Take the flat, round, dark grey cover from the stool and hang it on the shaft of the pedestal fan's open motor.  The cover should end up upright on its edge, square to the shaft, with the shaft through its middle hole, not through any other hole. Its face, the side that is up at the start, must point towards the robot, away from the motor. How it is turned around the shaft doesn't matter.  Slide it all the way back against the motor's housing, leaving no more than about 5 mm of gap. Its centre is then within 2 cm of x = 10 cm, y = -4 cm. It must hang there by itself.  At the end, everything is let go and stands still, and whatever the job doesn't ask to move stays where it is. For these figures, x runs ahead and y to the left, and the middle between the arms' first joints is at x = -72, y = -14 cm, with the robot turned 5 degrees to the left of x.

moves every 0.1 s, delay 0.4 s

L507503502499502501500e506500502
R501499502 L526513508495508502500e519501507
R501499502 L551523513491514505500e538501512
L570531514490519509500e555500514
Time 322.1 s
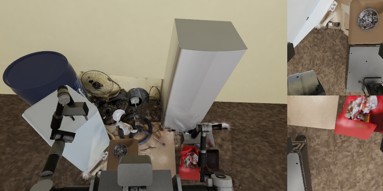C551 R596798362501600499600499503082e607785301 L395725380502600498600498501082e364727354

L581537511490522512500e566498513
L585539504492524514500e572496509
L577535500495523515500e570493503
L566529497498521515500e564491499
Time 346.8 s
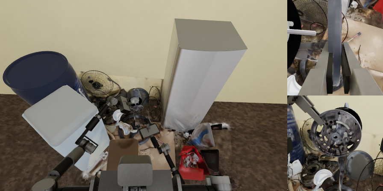C551 R504782416461503592592502539082e581793272 L483785447561576523529506404006e396746351

L501499503
L500499502
hold
hold
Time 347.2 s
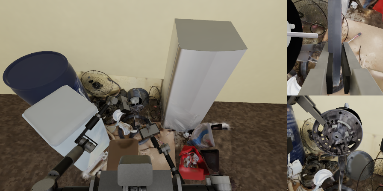C551 R504782416461503592592502539082e581793272 L482786448560576523527507404006e396744352

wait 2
L499501504e501496502
L497504511e503488506
L496504512e503487507
L498502506e502493503
hold
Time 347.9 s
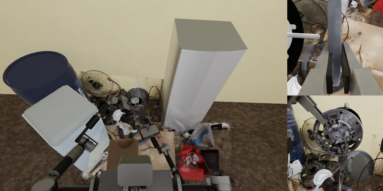C551 R504782416461503592592502539082e581793272 L482786449560577523527508404006e397742353

hold
hold
hold
L499500501
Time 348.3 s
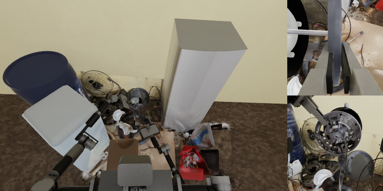C551 R504782416461503592592502539082e581793272 L481787452560577523527507404006e397739355

L499499502
L500499502
L500500502
L499500502
L499500502
L499500502
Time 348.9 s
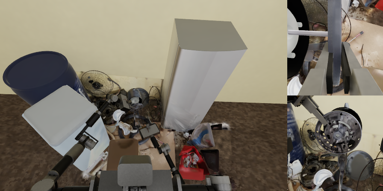C551 R504782416461503592592502539082e581793272 L481787452560577523526508404006e398738355

L499500502
L499500503e497493503
L500500502e497493503
L499500502
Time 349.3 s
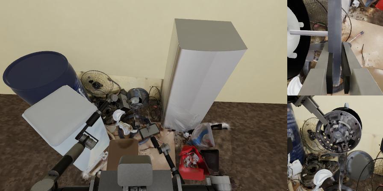C551 R504782416461503592592502539082e581793272 L481787453560577523526508404006e398737356

L499500502
L499500503
L499500503
L500500502
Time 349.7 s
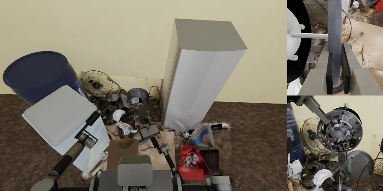C551 R504782416461503592592502539082e581793272 L481787454560577522526507404006e398735356

L500500502
L500500502
L499500502
L499500502
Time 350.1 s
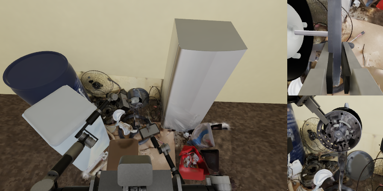C551 R504782416461503592592502539082e581793272 L481787455560577523526508404006e398734357

L499500503
L500500503
L500500502
L499500502
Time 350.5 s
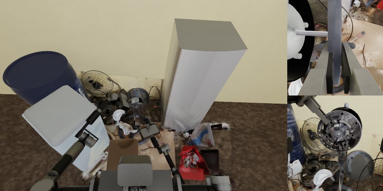C551 R504782416461503592592502539082e581793272 L481787456560577523526508404006e399733357

hold
hold
hold
hold
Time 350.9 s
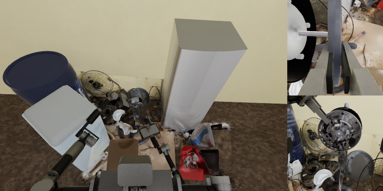C551 R504782416461503592592502539082e581793272 L480787457560577523526508404006e400732358

R498502506 L499500504
R496504511499502500500 L499500508
R497503508e486498502 L500499506
R496503507499502500492 L499500506
R495505511498502499492 L499500507
R496503508 L500499505
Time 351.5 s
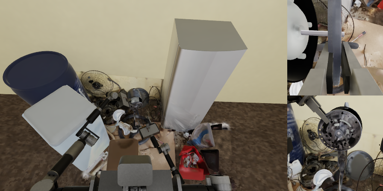C551 R504783418462503592592502538082e579793273 L480787459560577522526508404006e401729358

R497502508499501500495 L499500503
R496504511498502499500 L499500503
R496502508 L500500502
R496502508498502500495 L501499500500501500514
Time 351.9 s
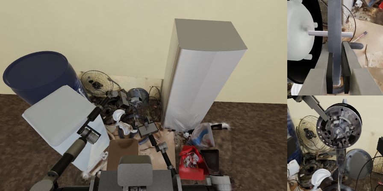C551 R501784421464505593593502536076e573792274 L480787461560577522526508404006e404725360

R495505510498503499495 L500499500500501500509
R496503507
R495503508498501500495 L500500500500500500508
R496504511497502500495 L500501500500500500509
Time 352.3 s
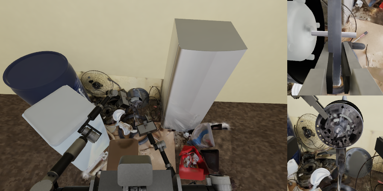C551 R501786425467508594594502533069e568791277 L480787462560577522526508404015e405722360

R497502508
R495502508499501500495 L497496499
R495504511498502499500 L494493498
R497503508 L496495499
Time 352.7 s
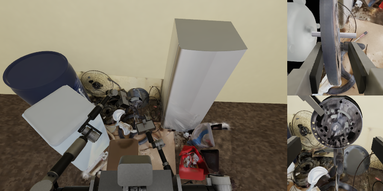C551 R499788429469511595595502531064e562789278 L480787462561576522526508404024e405722361

R497502507499501500495 L494495498
R496504509499502500495 L492491498e482505500
R496503508499502500500 L493491498e484503500
R497502507498502499495e497497509 L492492497
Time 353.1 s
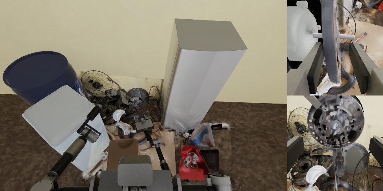C551 R497789433471513595596502529061e556786281 L479785461561576522526508404024e402724360

R497502507498501499495e499498510 L492492496
R496501507 L492491495
R497503506499501500500 L492491495
R497502506499502500500 L492492495
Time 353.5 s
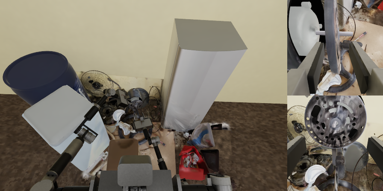C551 R496791436474516595597502525054e552784283 L476781460561576522526508404024e397726360

R497501506 L493492494
R497502507499501500500e499498509 L493491493
R497503507498502500500e499497510 L492491493
R498500504 L495495496
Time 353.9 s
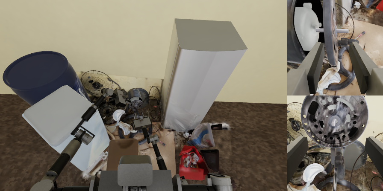C551 R495792439476517595597501524053e550783286 L473776458561576522526508404024e392728359

R498501504499500499492 L496496496
R497503507499501499492 L494493493
R497502508 L493491493
R497502506499501500500e500498509 L494494494e495508496
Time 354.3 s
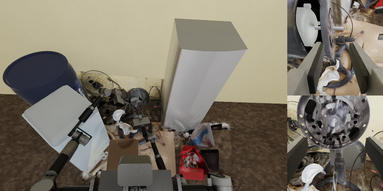C551 R494793442478519596597502522053e548781289 L470773455561576522526508404024e387731358

R496502508498502500495e499496512 L495494495e496508496
R494503511498502499495 L496493494
R497503508 L497495495
R496502508499501500500 L498499498
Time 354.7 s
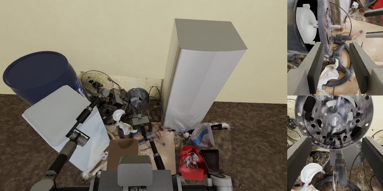C551 R492795444479521596598502521046e545779291 L467770452561576522526508404024e384732357

R496504511498502499500e503495517
R496502508e511500517
R497498510501500499494
R497502512500501500494
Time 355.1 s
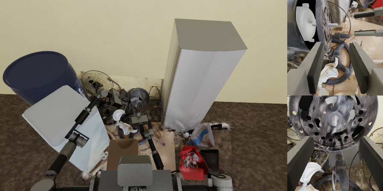C551 R491797448482524596598500518042e544777296 L466768450561576523526508404024e382734356

R498502509
R497500509e513498519
R498502512499501499500e516497524
R498499510
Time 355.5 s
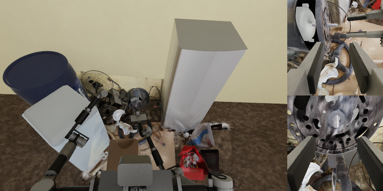C551 R490798453484525596599500516037e545775302 L466768450561576523526508404024e382734356

R498499510
R498500512
R499500509e509496515
R499500509e511496517
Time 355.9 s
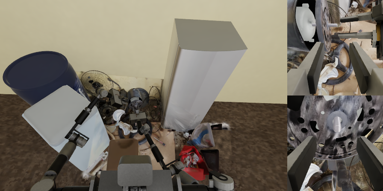C551 R489798457485526595599500515037e547773309 L466768450561576523526508404024e382734356

R498499511
R499499510
R498499509
R498500508e505493513
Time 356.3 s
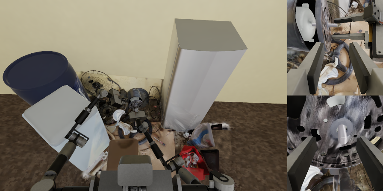C551 R487798460485526595599501516037e548770315 L466768450561576523526508404024e382734356

R499499508e507494514
R499499507 Le504504499
R500500507 Le504504499
R499500506
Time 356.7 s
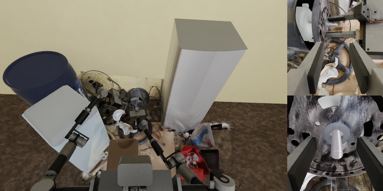C551 R486798464485526595599501516037e549767320 L466768450561576523526508404024e382734356

R499499505
R499499505
R499500505e504495509
R499500504e505496509
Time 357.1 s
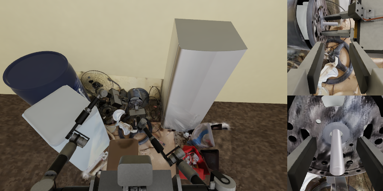C551 R487799467486526595599500515037e550764324 L466768450560576522526508404024e383735356

R498499503
R500500503
R500500503
R500500503
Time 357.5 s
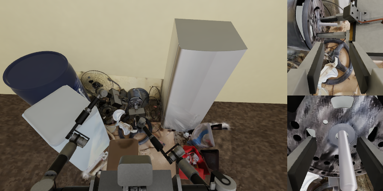C551 R485799469485526595599500516037e550762327 L466768450561576522526508404024e383735356

R500499502
R500499502
R499500502
R499500503
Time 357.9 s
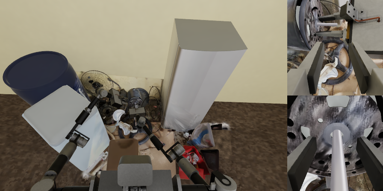C551 R487799471485526595599500515037e550760329 L466768450561576522526508404024e383735356

R499500503
R500500502e503497505
R500500502e504498505
R499499502
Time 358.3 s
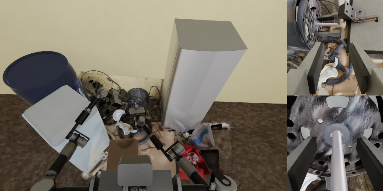C551 R486799471485526595599500515037e550759330 L466768450561576522526508404024e383735356

R501499503
R500500502
hold
hold
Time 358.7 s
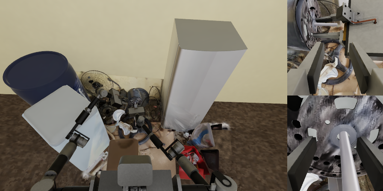C551 R485799472485526595599500516037e549758331 L466768450561576522526508404024e383735356

hold
hold
R501497496
R501494492
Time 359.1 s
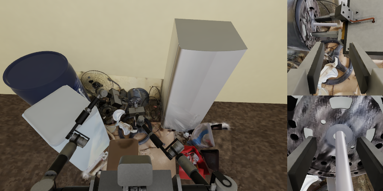C551 R486799473485526595599501515037e550758331 L466768450561576522526508404024e383735356

R503491484
R505487478
R506484472
R506481468
R506483471e523520486
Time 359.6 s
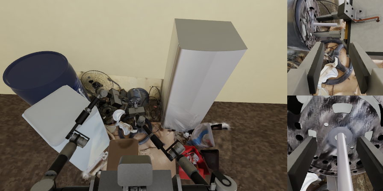C551 R486796469485526595599499516037e552762328 L466768450561576522526508404024e383735356

R504484473e522515491
R504489481
R503491486
R501496493
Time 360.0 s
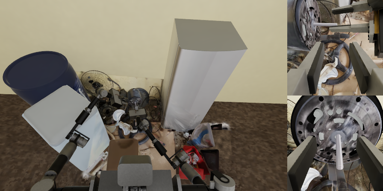C551 R488788457485527595599500515037e559772320 L466768450561576522526508404024e383735356

hold
hold
hold
hold
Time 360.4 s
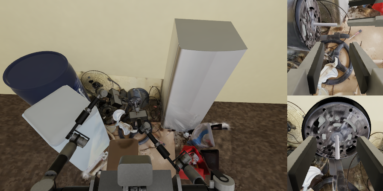C551 R489783451485526595599500515037e563776317 L466768450561576522526508404024e383735356

hold
hold
hold
hold
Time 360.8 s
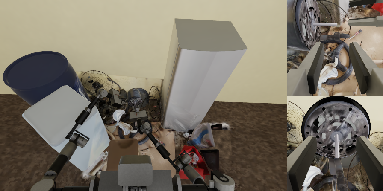C551 R489783451485526595599500515037e564776317 L466768450561576522526508404024e383735356

hold
hold
hold
hold
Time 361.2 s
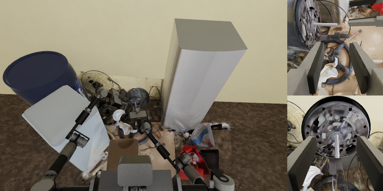C551 R489783451485526595599500515037e564776317 L466768450561576522526508404024e383735356

hold
hold
hold
hold
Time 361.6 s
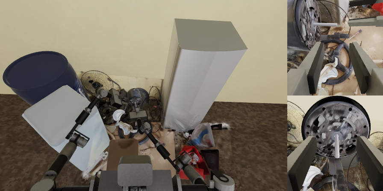C551 R489783451485526595599500515037e564776317 L466768450561576522526508404024e383735356

done
